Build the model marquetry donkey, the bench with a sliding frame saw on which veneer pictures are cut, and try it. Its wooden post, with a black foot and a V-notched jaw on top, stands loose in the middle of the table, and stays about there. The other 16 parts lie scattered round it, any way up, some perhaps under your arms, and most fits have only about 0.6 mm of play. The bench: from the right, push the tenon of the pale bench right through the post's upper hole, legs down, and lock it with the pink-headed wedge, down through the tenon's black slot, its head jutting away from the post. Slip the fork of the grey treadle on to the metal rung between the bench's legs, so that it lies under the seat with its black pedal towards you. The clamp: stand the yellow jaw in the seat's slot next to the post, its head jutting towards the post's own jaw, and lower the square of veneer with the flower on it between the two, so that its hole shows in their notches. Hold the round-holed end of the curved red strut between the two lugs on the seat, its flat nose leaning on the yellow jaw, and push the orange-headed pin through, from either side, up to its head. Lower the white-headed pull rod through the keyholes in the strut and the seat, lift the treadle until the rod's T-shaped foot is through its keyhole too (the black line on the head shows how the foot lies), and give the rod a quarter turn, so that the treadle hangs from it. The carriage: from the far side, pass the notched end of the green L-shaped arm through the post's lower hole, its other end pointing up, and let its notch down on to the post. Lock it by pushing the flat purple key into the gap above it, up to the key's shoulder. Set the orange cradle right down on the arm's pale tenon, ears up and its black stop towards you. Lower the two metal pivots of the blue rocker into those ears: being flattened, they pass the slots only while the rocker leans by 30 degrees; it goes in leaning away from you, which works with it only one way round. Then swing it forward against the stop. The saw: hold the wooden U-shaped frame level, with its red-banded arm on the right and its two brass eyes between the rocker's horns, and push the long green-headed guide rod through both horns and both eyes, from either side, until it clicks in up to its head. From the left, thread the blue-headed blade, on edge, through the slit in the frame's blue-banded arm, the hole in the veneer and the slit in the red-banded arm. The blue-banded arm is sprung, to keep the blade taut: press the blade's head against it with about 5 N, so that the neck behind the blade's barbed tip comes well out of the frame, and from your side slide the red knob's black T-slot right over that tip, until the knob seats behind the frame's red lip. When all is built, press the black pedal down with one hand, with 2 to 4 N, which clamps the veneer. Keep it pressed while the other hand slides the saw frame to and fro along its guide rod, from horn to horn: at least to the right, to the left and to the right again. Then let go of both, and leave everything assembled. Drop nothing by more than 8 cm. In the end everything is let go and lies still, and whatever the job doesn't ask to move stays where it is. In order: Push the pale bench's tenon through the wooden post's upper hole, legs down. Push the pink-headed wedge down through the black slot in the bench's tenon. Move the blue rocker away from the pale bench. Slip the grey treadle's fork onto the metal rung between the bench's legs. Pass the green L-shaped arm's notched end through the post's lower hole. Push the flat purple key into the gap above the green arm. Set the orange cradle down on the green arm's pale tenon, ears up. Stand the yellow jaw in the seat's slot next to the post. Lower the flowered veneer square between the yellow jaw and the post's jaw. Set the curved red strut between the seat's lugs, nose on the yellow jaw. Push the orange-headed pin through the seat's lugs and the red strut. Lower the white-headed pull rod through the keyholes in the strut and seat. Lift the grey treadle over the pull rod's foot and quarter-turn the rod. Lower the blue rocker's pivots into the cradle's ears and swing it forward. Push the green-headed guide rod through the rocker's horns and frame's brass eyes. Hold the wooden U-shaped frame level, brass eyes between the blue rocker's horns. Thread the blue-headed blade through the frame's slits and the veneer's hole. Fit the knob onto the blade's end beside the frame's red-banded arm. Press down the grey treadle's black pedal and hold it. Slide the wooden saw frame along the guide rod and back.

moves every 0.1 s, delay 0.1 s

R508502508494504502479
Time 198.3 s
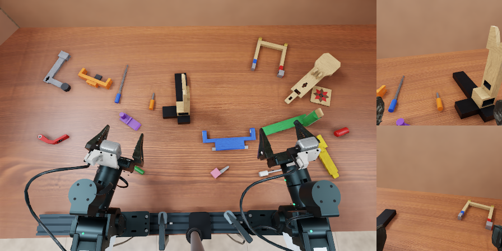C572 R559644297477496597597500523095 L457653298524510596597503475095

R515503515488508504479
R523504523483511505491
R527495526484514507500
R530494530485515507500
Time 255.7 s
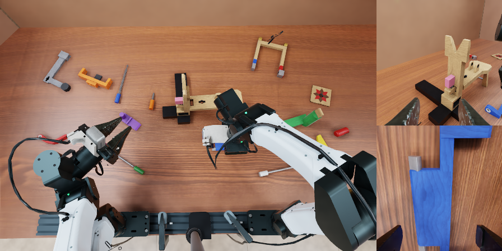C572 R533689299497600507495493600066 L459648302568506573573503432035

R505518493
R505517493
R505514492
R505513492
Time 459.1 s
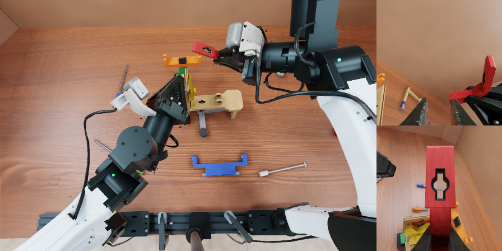C572 R515610326415543530518471594013 L494618317536503593559422480021

R518533523501509490490 L488550504495503520500
R517542517498508489490 L488552504494503520500
R516547513496507489490 L488553505494503520500
R515545509496506489490 L489555505493503520500
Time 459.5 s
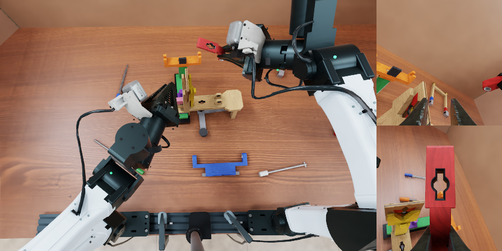C572 R518617331420548535521468592013 L488631319533513593573433484021

R516546507495506489490 L488556505493503520500
R516550505495506489490 L487554504494503520500
R517552504494505488490 L486553504494502520500
R518556501493505487490 L485554503493503520500
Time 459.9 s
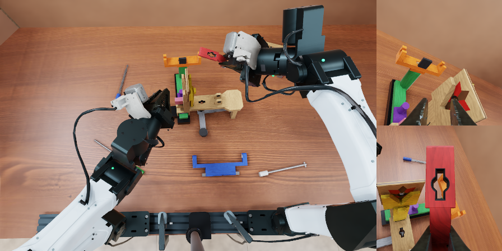C572 R520628333425555536522470593013 L483645322530524592584447487021

R518557499493504487490 L484555502493503520500
R518559497493504487490 L484553501493503519500
R517559495493504487490 L484554500492503520500
R517558493493503486490 L483554500492503520500
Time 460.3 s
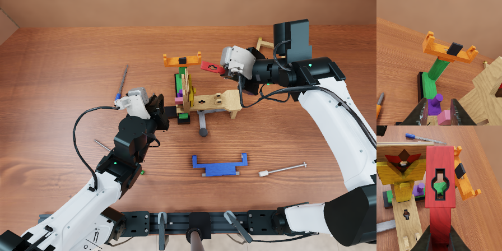C572 R523642332431564533521473594013 L477659324524534591592463489021

R516557491493503486490 L483553499493502519500
R508550491495502489490 L482554498492502519500
R501543492496502491490 L482552497492502519500
R497536491496501493490 L483546496493502517500
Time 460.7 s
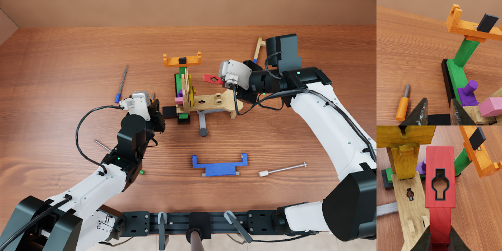C572 R525654332437571532520474595013 L472672327517542589597479491021

R496531491496501494490 L486539495494502515500
R500525491495502495490 L490529493494502510500
R503520492495502496490 L490526492495501508500
R505517493496503496490 L490523492495501507500
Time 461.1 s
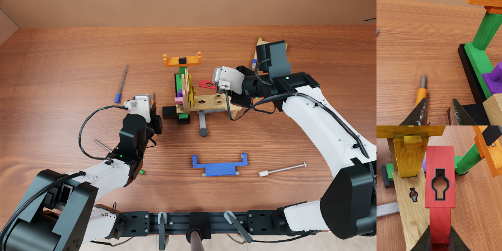C572 R523658331438572532518474595013 L469679328514545588599489490021

R505516493496502496490 L490526491494501507500
R505516493496502496490 L491524491494501507500
R504515493496502497490 L492523491495501506500
R503512494497502497490 L492521491496500505500
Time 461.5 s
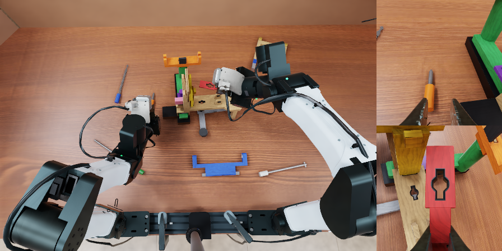C572 R524660330440574531519476595013 L467683328512548587599495489021

R502508496 L492521491495500505500
R501503499 L491522490494500505500
L492518491495500504500
L494515491496500503500
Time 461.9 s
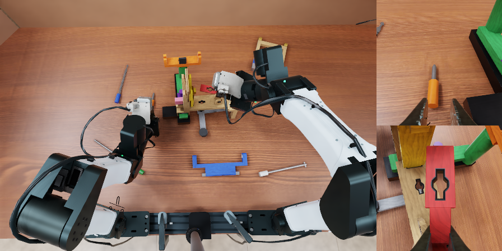C572 R524662329442575530520477595013 L466686327511550586599498489021

L495512491497500502500
L495512491496500502500
L495513491496500502500
L495513491496499502500
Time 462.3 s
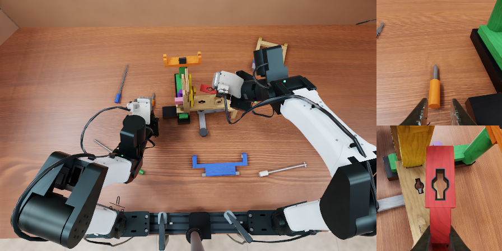C572 R524662329442576530520477595013 L466686327510550586599499489021

L496511492496500501500
L498506496
L499502498
L500502499
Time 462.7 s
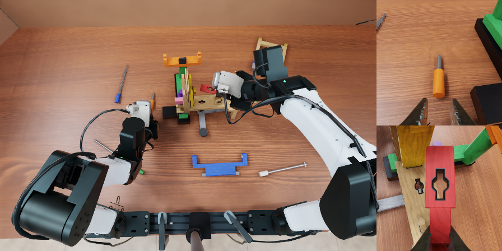C572 R524662329442575531520477595013 L464688326510552585599500489021

L500502499
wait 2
L500505504500499500519
L501510509500499499519
L502511515501498499509
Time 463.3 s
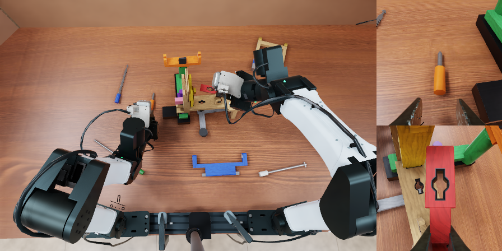C572 R524662329442575531520477595013 L464692325509554584599500489039

L503506520503498498500
L504501524505499497500
L503499523505499497500
L503499519504499498500
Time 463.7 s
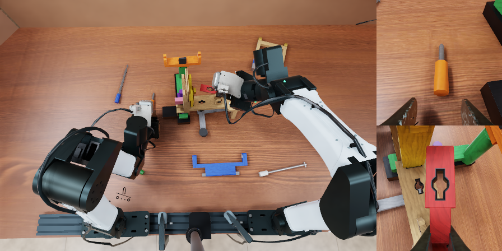C572 R524662329442575531520477595013 L464697329508555583600500491039

L504497517504499498500
L505496517504500498500
L504494515504500498500
L504494515504500498500
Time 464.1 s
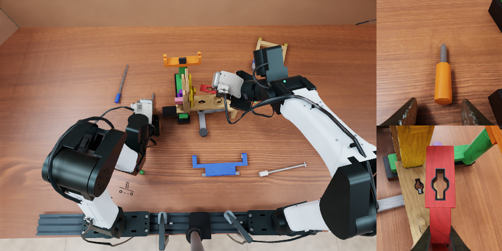C572 R524662329442575531520477595013 L464699331507555583600500491039

L504496515504500498500
L504497515503500498500
L503497512503500498500
L503497509
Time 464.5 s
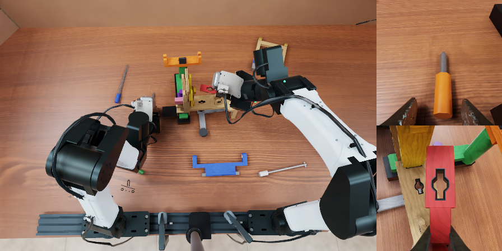C572 R524662329442575531520477595013 L464699333507553585600500491039

L503497507
L503498507
L503497507
L503498506
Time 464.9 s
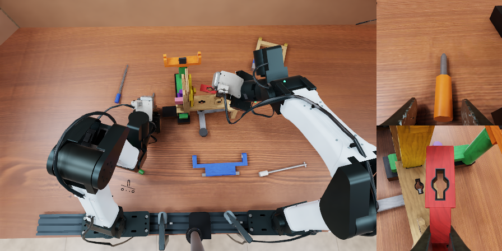C572 R524662329442575531520477595013 L465698334507552585600500491039

L503498505
L502498503
L502498502
L501498502
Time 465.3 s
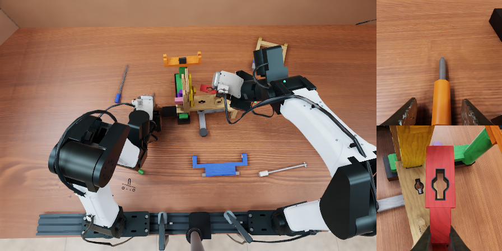C572 R524662329442575531520477595013 L465698335508552585600500491039

L501498501
L501498501
L500498501
L500498501
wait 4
L500499501500500500466
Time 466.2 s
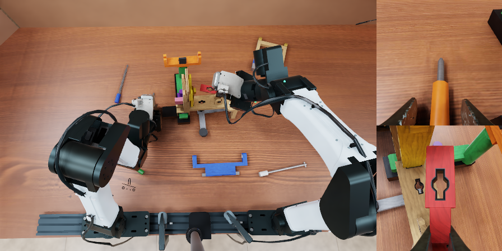C572 R524662329442575531520477595013 L465698335508552585600499491039

L500499501500500500466
L500499500500500501486
L500499500500500501493
L500499500500500501493
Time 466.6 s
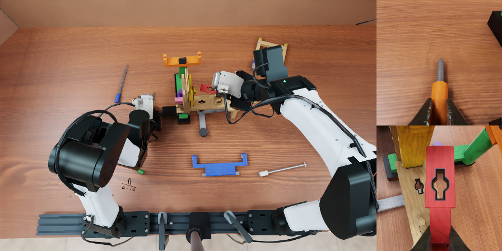C572 R524662329442575530520477595013 L465698335508552585600499491013

L500499500500500500493
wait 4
L500488500
L500477499
L508460496501499498490
L516447495503499496490
L526441489505497493490
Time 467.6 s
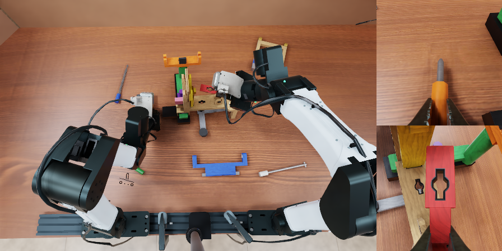C572 R524662329442575530520477595013 L467691332509557582600499490013

L531441485506495490490
L529445477506493489490
L524447473505492488490
L518447469505491487490
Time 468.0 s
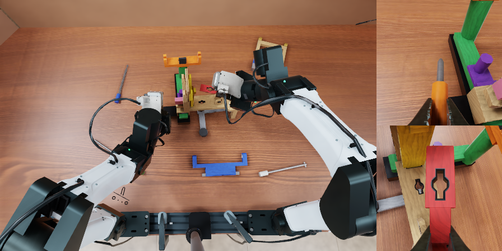C572 R524662329442575530520477595013 L477676324513555582599493489013

L514447467506490486490
L510448465507489484490
L508449463507489483490
L511452466508488479490
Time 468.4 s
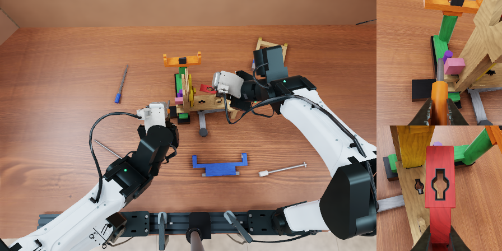C572 R524662329442575530520477595013 L484661308517552584598481492013

L515454471509487476490
L523469486507486476490
L529482499506486478490
L528492506504488482490
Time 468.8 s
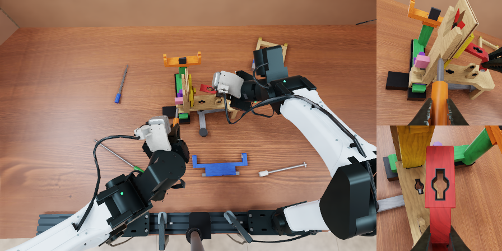C572 R524662329442575530520477595013 L494650300523542588591459496013

L529503509503490486490
L531508511503491487490
L533513512502493490490
L531519511501494491490
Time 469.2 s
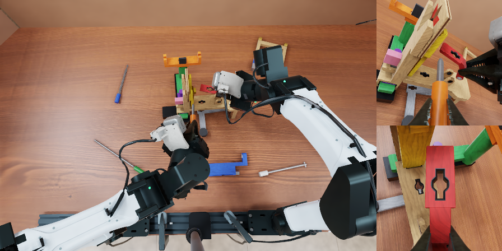C572 R524662329442575530520477595013 L506653303522537590585447501013

L531521511501494491490
L529523509501495492490
L528527508501495492490
L526529507501495492490
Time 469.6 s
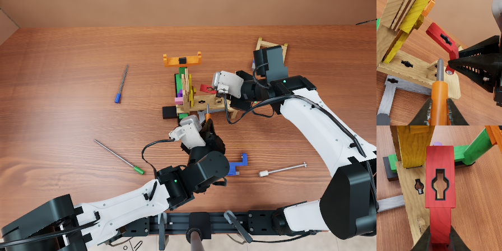C572 R524662329442575530520477595013 L516660307523534591579438503013

L518522505501496495490
L514522504501496496490
L513518504502496495490
L511519503501497497490
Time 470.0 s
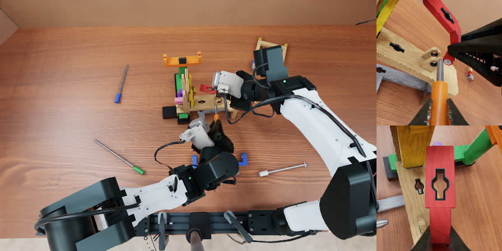C572 R524662329442575530520477595013 L523667308523531592574433504013

L508519503500497498490
L507515505501497497490
L507514506501498497490
L504514505
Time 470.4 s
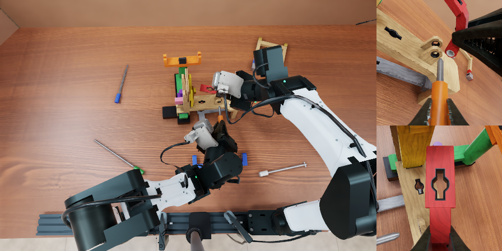C572 R524662329442575530520477595013 L525671310524531592572430505013

L503512505
L502508506
L501506508501498499490
L500506510
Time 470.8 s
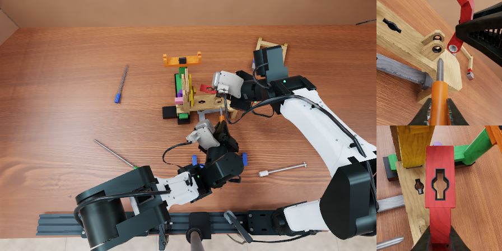C572 R524662329442575530520477595013 L526673310524530592571430504013

L499507510
L500507507
L501506504
L501506503
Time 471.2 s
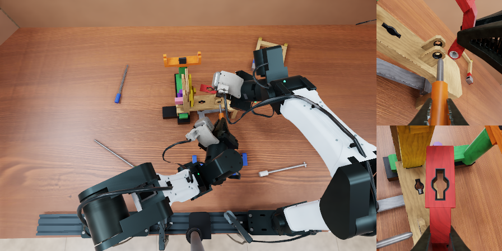C572 R524662329442575530520477595013 L526673312523529593570429505013

L501506503
L501506503
L500506502
L500503501
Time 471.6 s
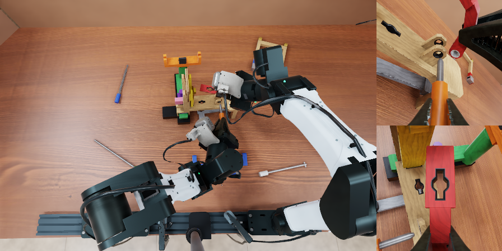C572 R524662329442575530520477595013 L526674313523530593570429505013

hold
hold
hold
R499500500
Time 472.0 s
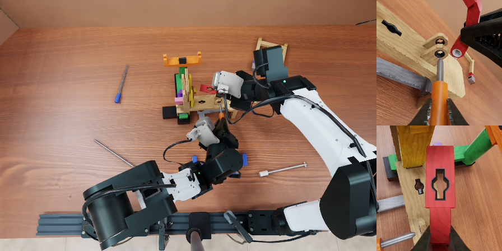C572 R524662329442575530520477595013 L526674313523530593571430505013

R498501500
R498501500
R497502499500499500490
R497502499
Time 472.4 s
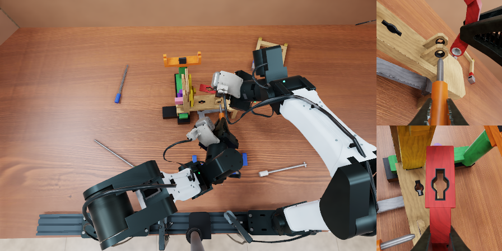C572 R523662329442575531519476595013 L526674313523530593571430505013

R497503499
R497503499
R498504499499500499490
R498504498
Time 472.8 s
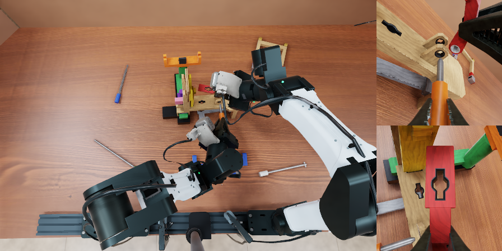C572 R522662329441575531518476595013 L526674313523530593571430505013

R500504498
R501504497
R501504497
R502504496
R502503496
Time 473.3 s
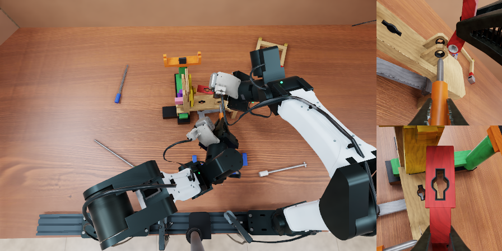C572 R522662329441575530518476595013 L526674313523530593571430505013

R502503497
R502503497
R502503498
R502503498
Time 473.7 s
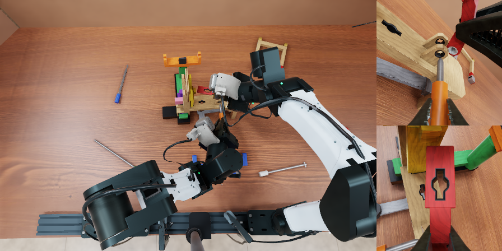C572 R522662328441575530518476595013 L526674313523530593571430505013

R502503498
R501503498
R501503499
R501503499
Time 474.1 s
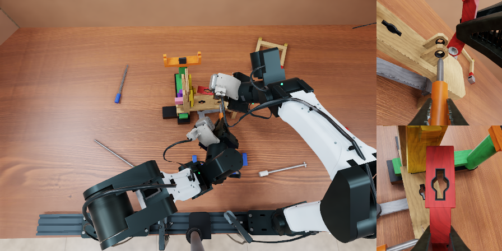C572 R522662328441575531518476595013 L526674313523530593571430505013

R501503499
R501502499
R501502499
R500502499
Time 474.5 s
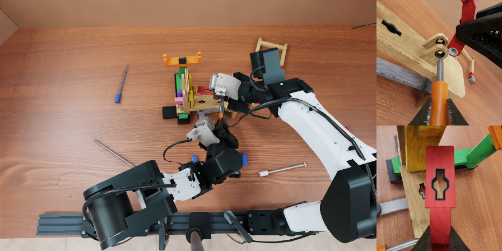C572 R522662328442575531519476595013 L526674313523530593571430505013

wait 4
R499502499499499500490
R499503499498498500490
R498503500497497499490
R497503501497496499490
R497503502496495500490
R496503502496494500490
R496503503495493501490
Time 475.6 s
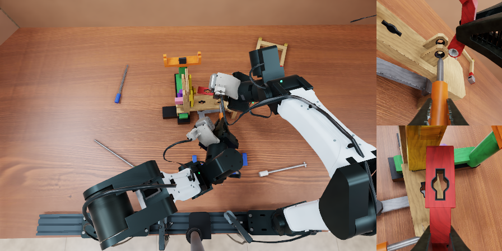C572 R522662328443577527516478596013 L526674313523530593571430505013

R496504503494493501490
R496504503494493502490
R496503502494492503490
R496502502494492503490
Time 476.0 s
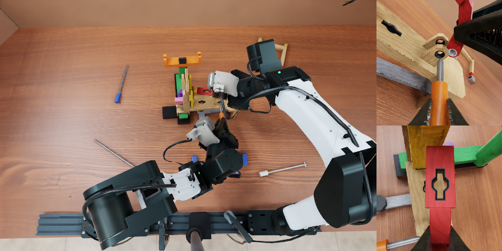C572 R522663328443580520511483598013 L526674313523530593571430505013

R495502502494492503490
R495503502494492504490
R495503502494492504490
R495503502494492504490
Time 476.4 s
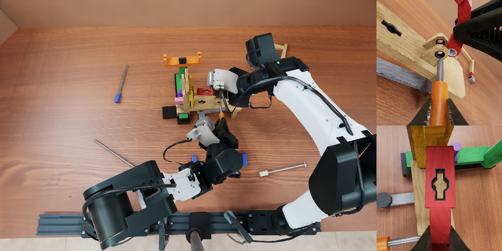C572 R522663329443581512505489599013 L526674313523530593571430505013

R495502502494492504490
R495502503494492503490
R495503503494492503490
R496503503494492504490
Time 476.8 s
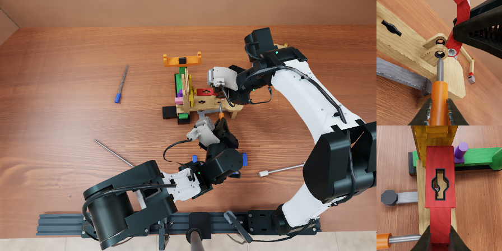C572 R521664329443582503499495600013 L526674313523530593571430505013

R496503504495492504490
R495503503496494504490
R494503503498496504490
R494503503499497504490
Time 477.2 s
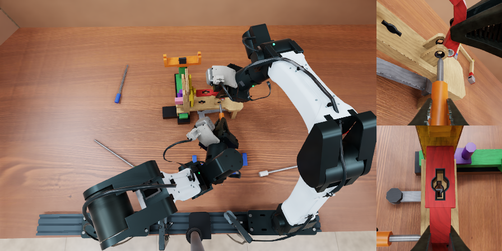C572 R521665329443582497494499600013 L526674313523530593571430505013

R494503503499498504490
R493503503499498504490
R492504503499498504490
R492504503499498504490
R493504502498498504490
R493504502498498504490
R493503502499498504490
R494501503500498503490
